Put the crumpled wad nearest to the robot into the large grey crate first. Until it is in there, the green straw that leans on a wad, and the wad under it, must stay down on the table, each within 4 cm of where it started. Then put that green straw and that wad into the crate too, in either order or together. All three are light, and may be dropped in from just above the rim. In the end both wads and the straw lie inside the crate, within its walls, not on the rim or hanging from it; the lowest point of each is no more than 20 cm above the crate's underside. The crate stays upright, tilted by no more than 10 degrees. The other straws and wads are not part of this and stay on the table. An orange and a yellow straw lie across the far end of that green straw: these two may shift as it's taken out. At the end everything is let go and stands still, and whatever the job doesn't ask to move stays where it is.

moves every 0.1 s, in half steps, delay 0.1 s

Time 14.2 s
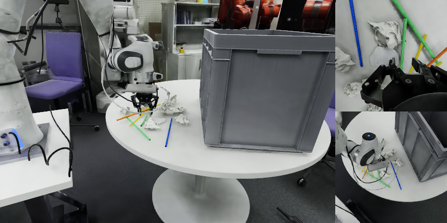C524 R471610477500600499401500511038e408457438

R502520501502500499492
R502508501
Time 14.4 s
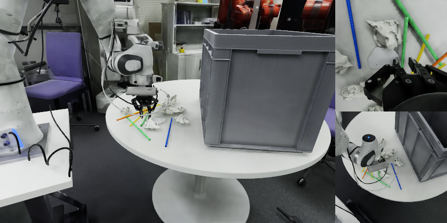C524 R471612477500600499401500511030e409458439

hold
hold
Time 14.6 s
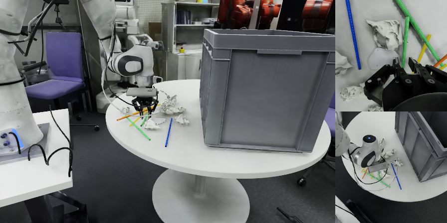C524 R471612477500600500401500511030e410458439

hold
hold
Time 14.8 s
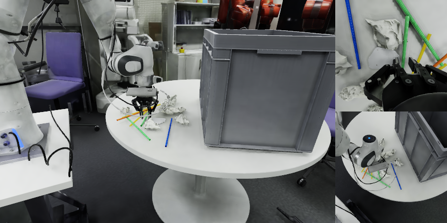C524 R471612478500600500401500511030e410458439

hold
hold
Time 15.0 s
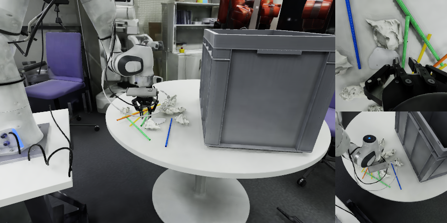C524 R471612478500600500401500511030e410458439

hold
R500500500500500500470
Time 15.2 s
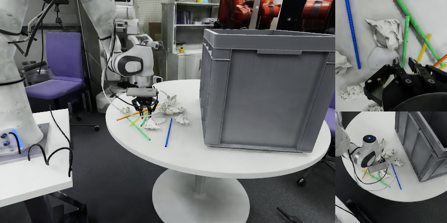C524 R471612478500600500401500511030e410458439

R500500500500500500470
R500500500500500500473
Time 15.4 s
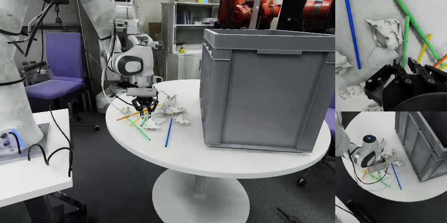C524 R471612478500600500401500511018e410458439

R500500500500500500482
R500500500500500500491
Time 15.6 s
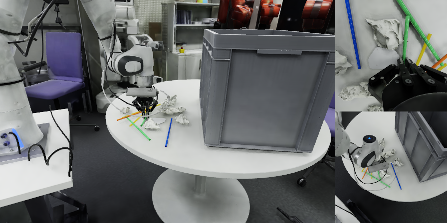C524 R471612478500600500401500511006e410458439

R500500500500500500494
R500500500500500500495
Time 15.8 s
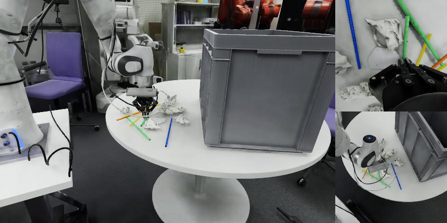C524 R471612478500600500401500511005e410458439

R500500500500500500495
R499498490
R499498482
R495494468
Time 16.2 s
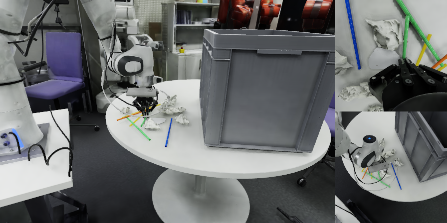C524 R471613476500600500401500511004e410458438

R494490464
R495480466
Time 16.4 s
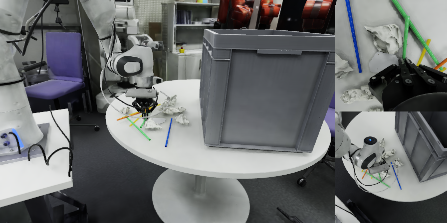C524 R471612473500600500401500511004e409457437

R496472470
R495452481
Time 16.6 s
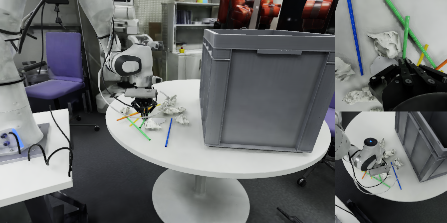C524 R470610470500600500401500511004e407455435

R495436489
R504414499
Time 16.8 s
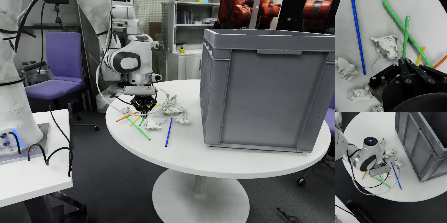C524 R470603468500600501401500511004e404452432

R513404501
R523386500497500497496
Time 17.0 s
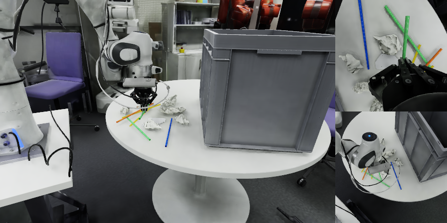C524 R472594469501600501401500511004e398448429

R525374501498500492496
R525366499497500490496
